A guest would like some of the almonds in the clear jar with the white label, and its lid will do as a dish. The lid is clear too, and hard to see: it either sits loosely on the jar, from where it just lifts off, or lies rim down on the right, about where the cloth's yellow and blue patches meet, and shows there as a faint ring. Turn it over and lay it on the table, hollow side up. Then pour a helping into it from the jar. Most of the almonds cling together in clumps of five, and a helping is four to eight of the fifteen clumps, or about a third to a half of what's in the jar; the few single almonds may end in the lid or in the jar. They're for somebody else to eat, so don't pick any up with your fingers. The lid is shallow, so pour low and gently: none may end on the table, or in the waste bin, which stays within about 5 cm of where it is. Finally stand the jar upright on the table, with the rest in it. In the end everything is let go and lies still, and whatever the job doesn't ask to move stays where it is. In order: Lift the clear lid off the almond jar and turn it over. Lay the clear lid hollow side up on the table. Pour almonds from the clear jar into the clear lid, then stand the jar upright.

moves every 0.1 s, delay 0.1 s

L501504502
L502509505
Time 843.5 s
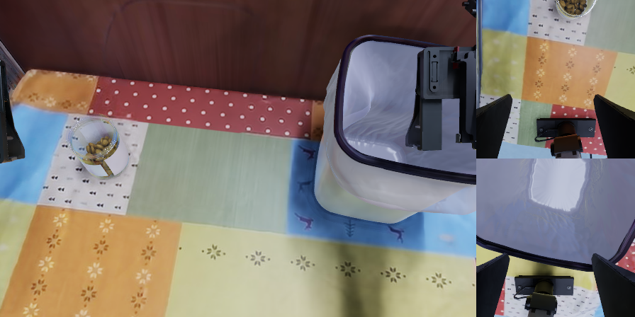C564 R566602309497588548600501504087 L430602301499587549600499504087

L505521510
L508529514
L511533514
L511532513
L510528511
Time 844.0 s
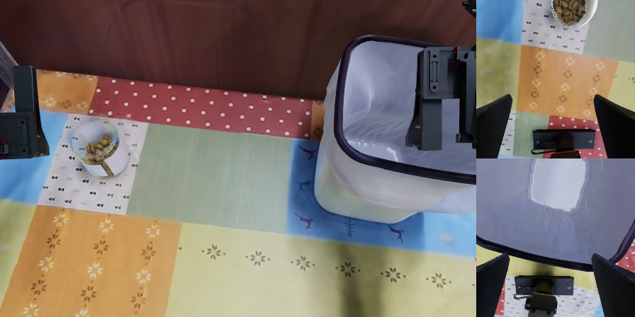C564 R566602309497588548600501504087 L432614308500588547600498504087

L509528511
L509529512502500502500
L509529512
L510531513
L509532514
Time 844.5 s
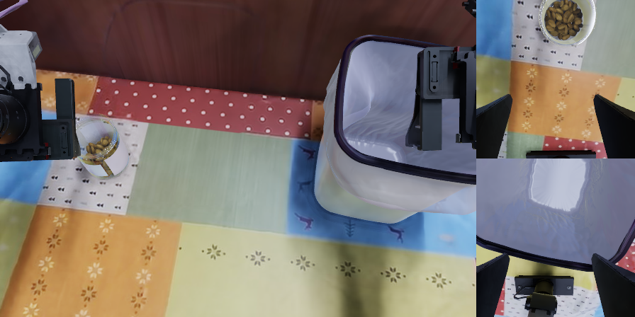C564 R566602309497588548600501504087 L435628315499587549600499503087

L508532513
L505526508
L505522507
L504519507
L505519507
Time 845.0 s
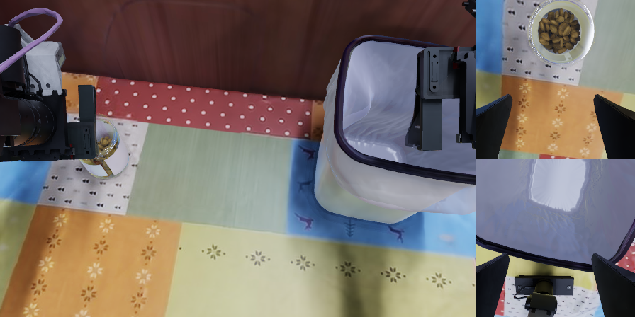C564 R566602309497588548600501504087 L438638320499587550600499503087

L504517505
L504514504
L503512504
L503511503
L503512503
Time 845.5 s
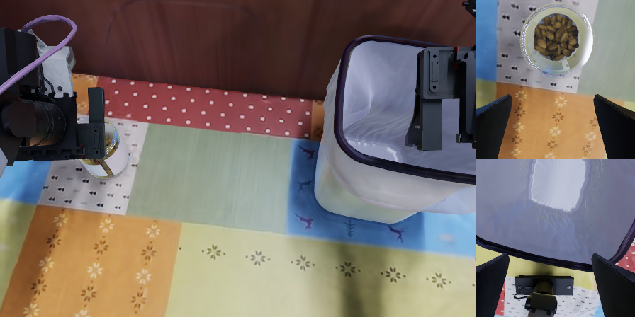C564 R566602309497588548600501504087 L439642323499587549600499504087

L503513503
L503511503
L502509501
L502506501
L501505501
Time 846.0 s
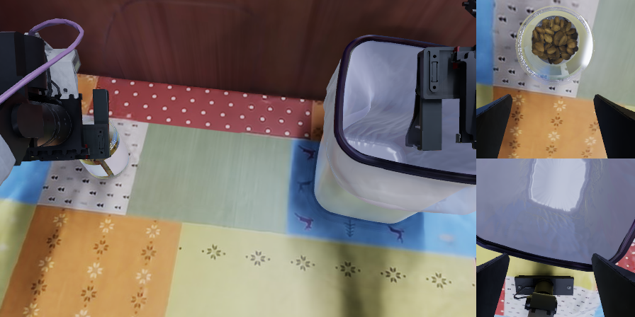C564 R566602309497588548600501504087 L440645324499587549600499504087

L501504501
L501504501
L501504500
L501504500
L501503499
hold
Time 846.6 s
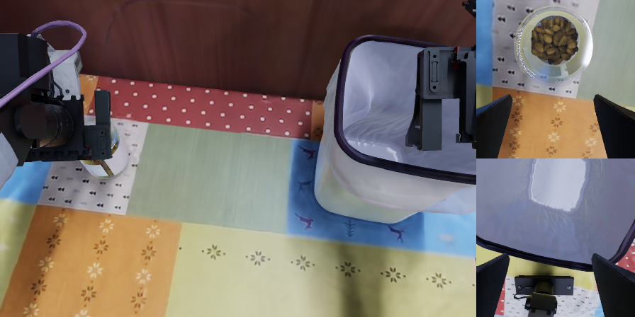C564 R566602309497588548600501504087 L440646324498587549600500504087

hold
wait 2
L500503501
L500507503
L501515506
L501521508
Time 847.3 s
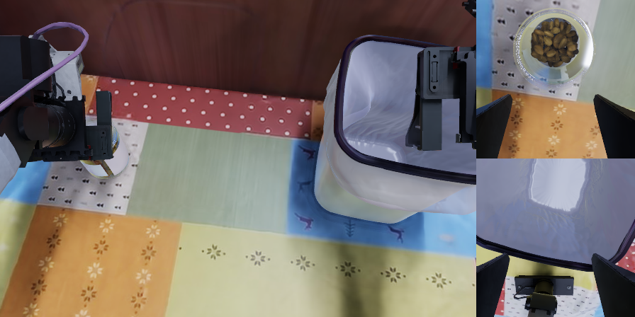C564 R566602309497588548600501504087 L440648325498587550600500504087

L501519511
L500513514
L500505511
L500497515
L500490519504501500500
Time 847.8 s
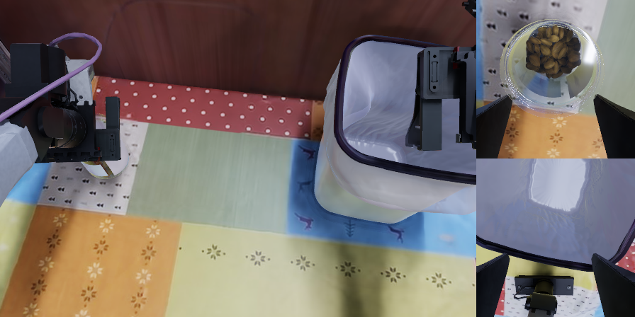C564 R566602309497588548600501504087 L440656327498589546600500503087

L500488521504501500500
L500488517504501500500
L500488516504501500500
L500489516503501500500
L500489518503501500500
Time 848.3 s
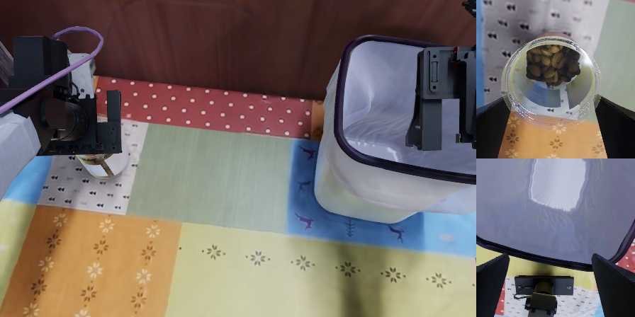C564 R566602309497588548600501504087 L440656332498589546600500503087

L500489515503501500500
L500489513503501500500
L500489512
L500489511
L500490509
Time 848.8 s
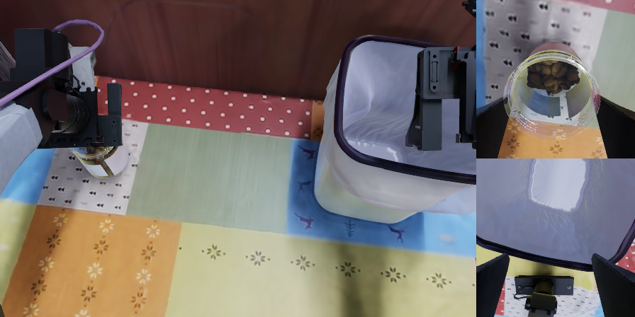C564 R566602309497588548600501504087 L440656334498588547600500503087

L500490508
L500490508
L500490508
L500492506
L500496503
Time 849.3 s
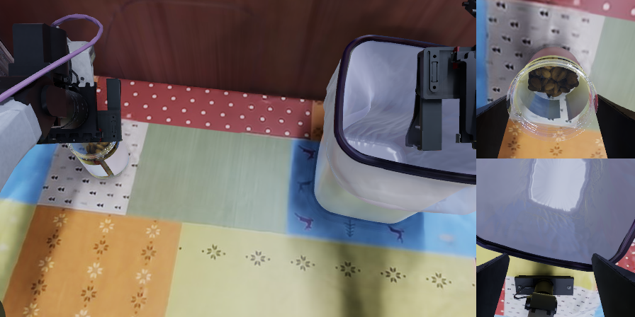C564 R566602309497588548600501504087 L440654336498587549600500503087

hold
hold
hold
hold
hold
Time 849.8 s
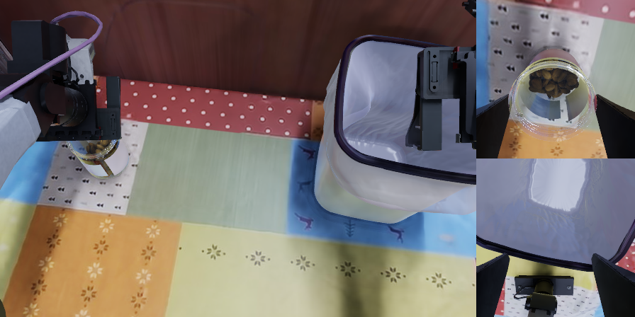C564 R566602309497588548600501504087 L440654336498587549600500503087

R500500500500500500492 L500500500500500500492
R500500500500500500492 L500500500500499500492
R500500500500500500484 L500500499500499500491
R500500500500500500484 L500500500500500500492
R500500500500500500484 L500499500500500500492
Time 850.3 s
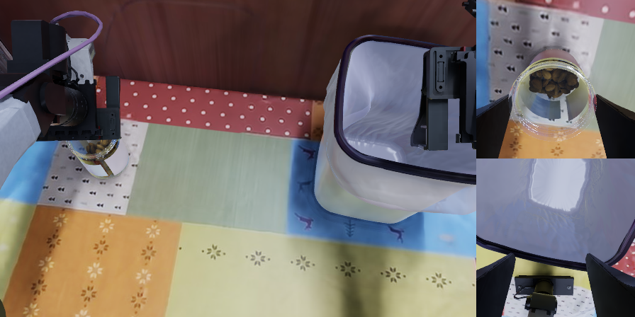C564 R566602309497588548600501504071 L440653336498587549600501503086

R500500500500500500484 L500497500
R500500500500500500484 L500494500
R500500500500500500484 L500491502
R500500500500500500484 L501487502
R500500500500500500484 L501485502501500499490
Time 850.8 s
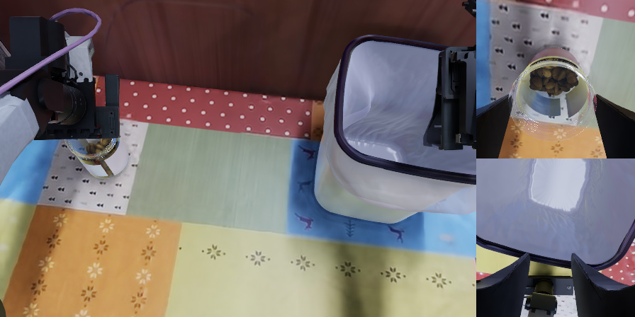C564 R566602309497588548600501504040 L440652336498588548600501503086

R497500498501499501490 L505483498500500495490
R494500496502497502500 L509482494500501491490
R484499491505494504500 L517479488500502485490
R475495487510490506500 L523474483500502480490
R464492481513486509500 L525469479501502477490
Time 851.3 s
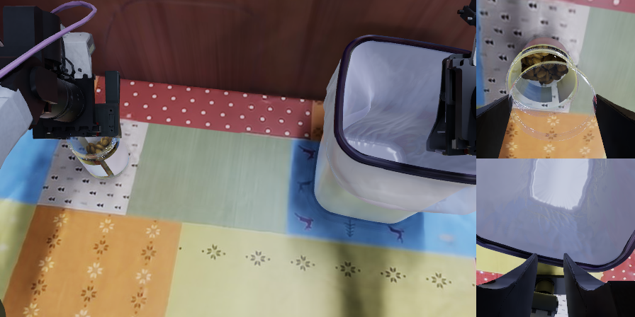C564 R564604307495587548600503506027 L443649333506590543600493500086

R456491478515482511500 L526462480504502475490
R464493484511485509500 L521466486505501480490
R462495485511484510500 L523470483503502478490
R459498486512482510500 L525473478501502476490
R466499487508485509500 L520478481501501481490
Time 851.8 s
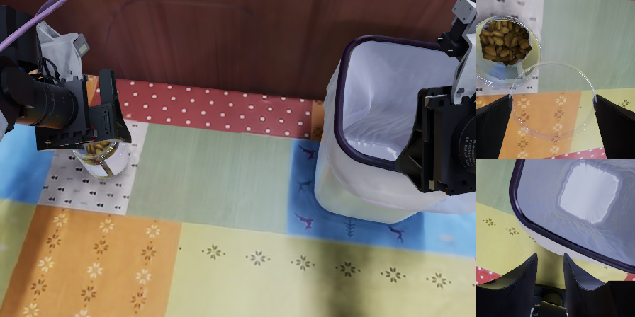C564 R552602301478577560597510523027 L451641326530586541595468498086

R463497486510485510500 L523479478501502479490
R458498490512483511500 L526483471499503476490
R465500489508486509500 L520488474498502481490
R465500488507486511500 L523487474498502479490
R460501490510485512500 L526486471498503476490
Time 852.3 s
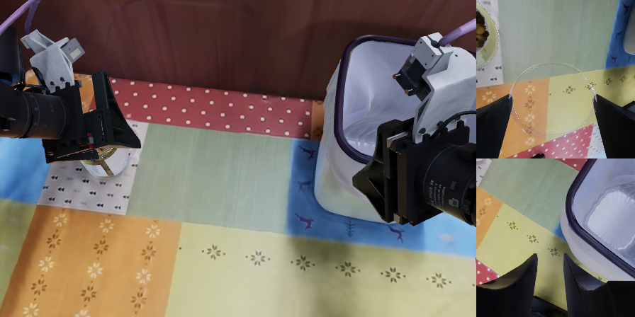C564 R539603297459564565589513543027 L458635320550577539585447496086

R455506488511482513500 L528485466497503473490
R455508486511481514500 L530483466497503471490
R459513488510480513500 L531481467498504470490
R461517489509480513500 L531481467498504470490
R463519489510479513500 L531481466497504469490
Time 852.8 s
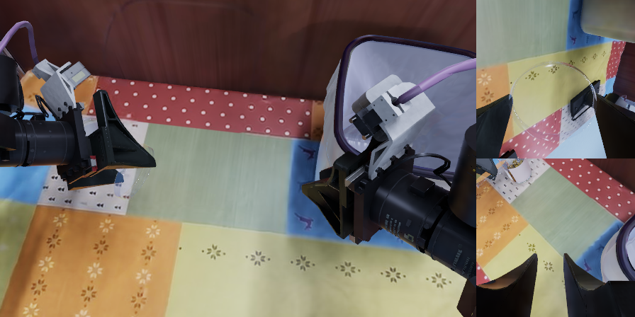C564 R524606296437542565575513564027 L468633309572561533566425496086

R464521489509478512500 L530480465497504469490
R464521487509478512500 L530481464496504469490
R464521486510477512500 L530481463495505469490
R475514486505483508500 L522483470493504476490
R478514485503484506500 L521484469491505477490
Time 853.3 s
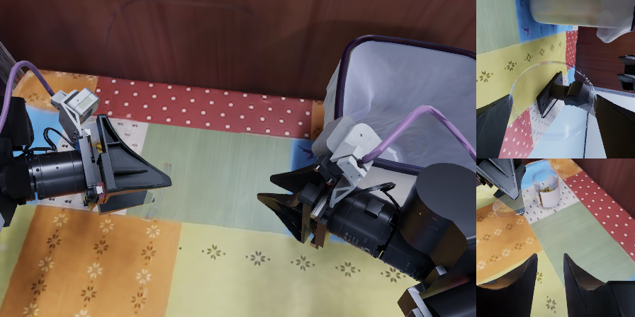C564 R511614296418520554556508582027 L477629300588534531538408493086

R477509489506485507500 L520487471493504479490
R477514490505485507500 L520489468490505479490
R484515490500488504500 L514491471486505484490
R487512490499490503500 L511494473483505486490
R487506491501490504500 L510496477488504488490
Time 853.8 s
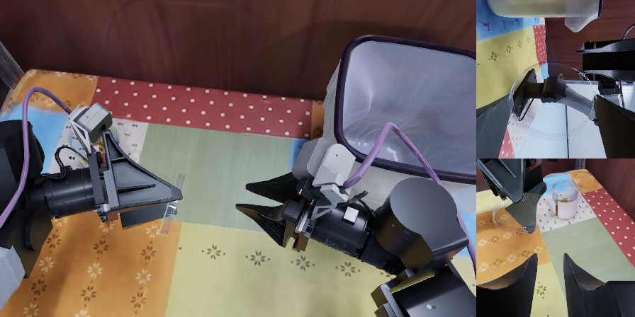C564 R505618295410509543543504590027 L484625295595515529519402490086

R487507491502491504500 L510496477489504489490
R488509491500491503500 L508498477485504490490
R489509491500492503500 L507500479485504491490
R489507492501492503500 L507500480487504491490
R489507492501492503500 L507501481488504491490
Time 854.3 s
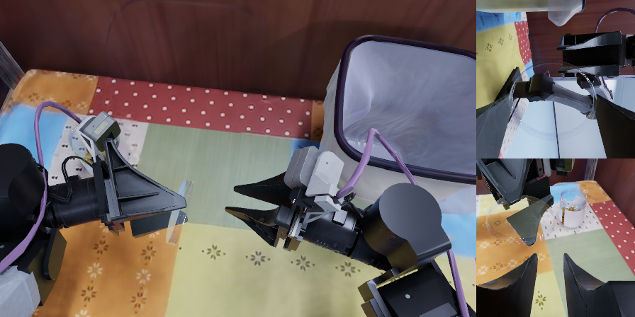C564 R501620295407502536536499593027 L487622291596503526506401487086

R491506492500493502500 L505505484484503493490
R494505492498495501500 L503508488482502496490
R496504492498496501500 L502506490487502498490
R496499493499496501500 L501506492493501499490
R496500493499497501500 L501505492496501499490
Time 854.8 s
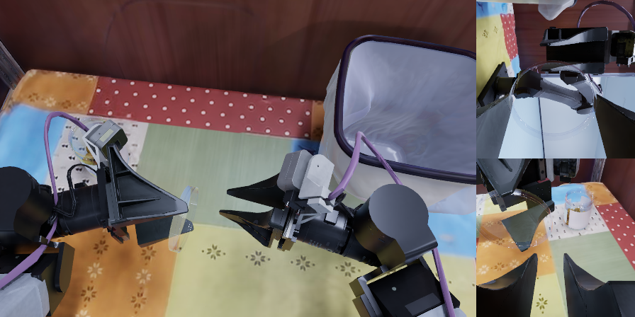C564 R499623295406502533533500594027 L488622289597500524501400497086

R497499494499497501500 L501505492497501499490
R498500495 L501504493
R499499497 L501502495
R499500498 L501501497
L500499498
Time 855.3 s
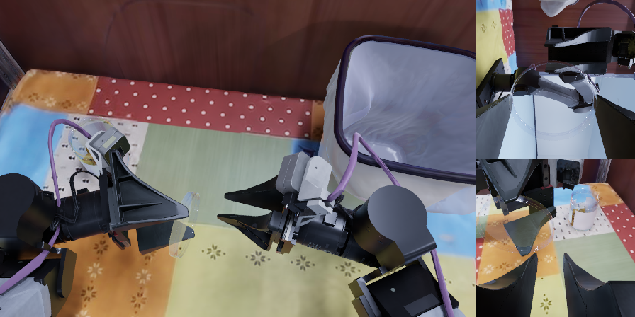C564 R498623293405501530530502595027 L488624287597500524500400501086

hold
hold
hold
hold
hold
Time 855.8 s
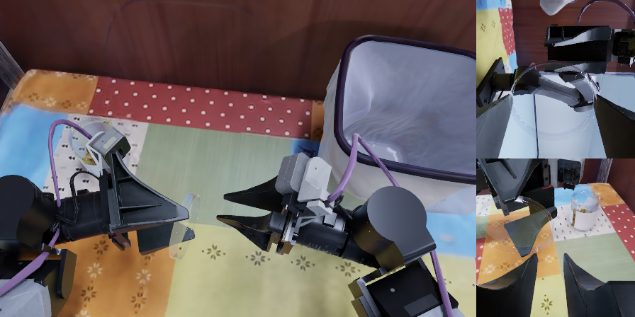C564 R498623293405501530530502595027 L488623287597500523500400501086

hold
R497499502
R494498504
R489498507
R488497510
R488493513
R492489514502504501500
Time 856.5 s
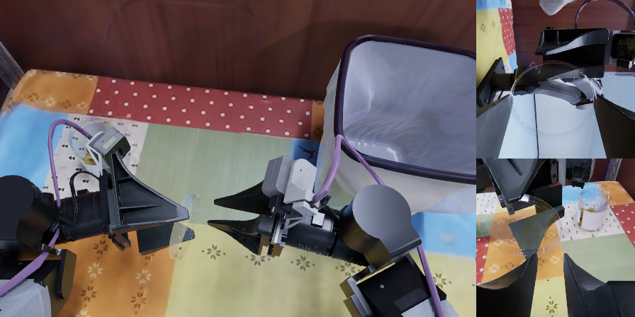C564 R495625292404503526526504596027 L488623287597500523500400500086

R492485515503504501500
R492484515504504501500
R491484515504504501500
R492485514504504501500
R493485514504504502500
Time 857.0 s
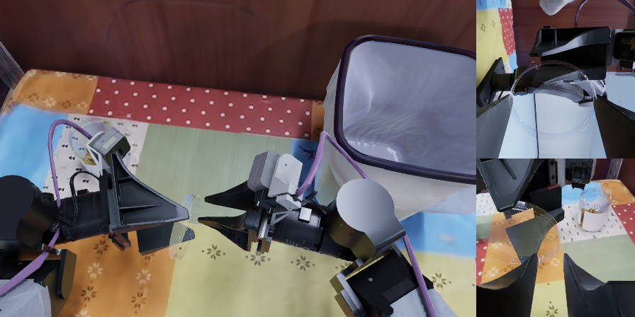C564 R492626293404504526527504596027 L488623287597500523500400500086

R494485514504504502500
R495486513503503501500
R497485511503503501500
R498485510503503501500
R498486510503503501500
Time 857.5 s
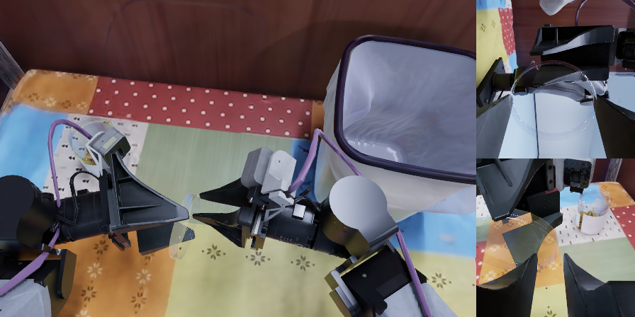C564 R490626294404503527527504596027 L488623287597500523500400500086

R498486510503503501500
R499486510503503501500
R499491508502503501500
R500497505
R500500503
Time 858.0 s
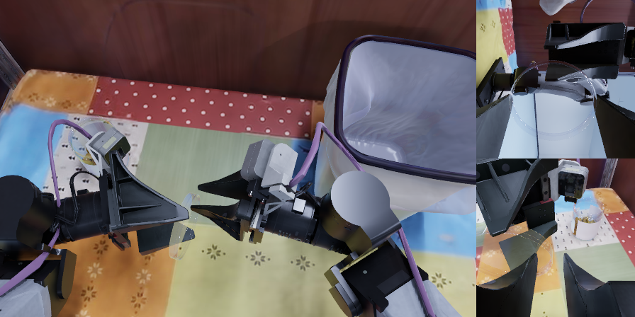C564 R490622296404502529529502596027 L488623287597500523500400500086

hold
hold
hold
hold
R500499500501499500474
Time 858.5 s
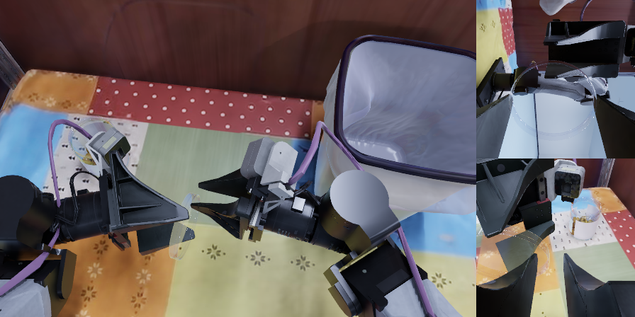C564 R490622297405502530530502595027 L488623287597500523500400500086

R500499500501499500474
R500499499500499500490
hold
hold
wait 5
L500500499500501500514
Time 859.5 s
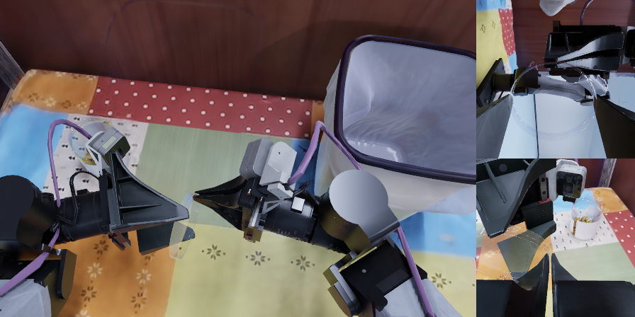C564 R489622296404502529529502596002 L488623287597500524500400500086

hold
hold
hold
hold
hold
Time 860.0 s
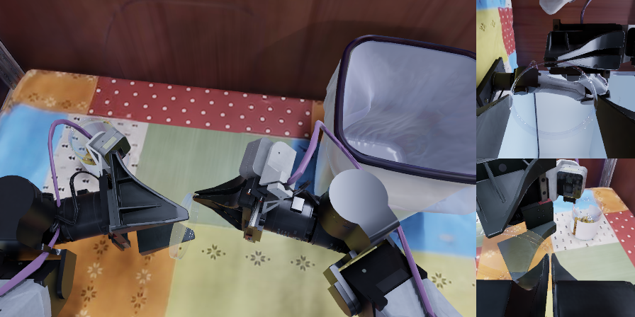C564 R489622296404502529529502596002 L488623287597500523500400500087

R501500500 L498501502
R502500500 L495501503
R504501499500501499499 L489501505500499501500
R506502498 L483503509500497502500
R507503497497503496499 L478503511504495506500
R508502496496504494499 L474501513512493509500
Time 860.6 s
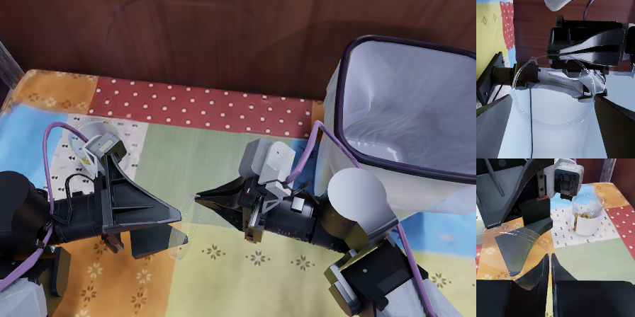C564 R490624296405505529530504595002 L485625287597502522500401511087

R506503497494506491499 L474500513529493516500
R504508500493509488499 L474501515541493522500
R503513501491511486499 L474507516543493526500
R503513502491512485499 L472514519539491528500
R504512503491512484499 L472517519532491528500
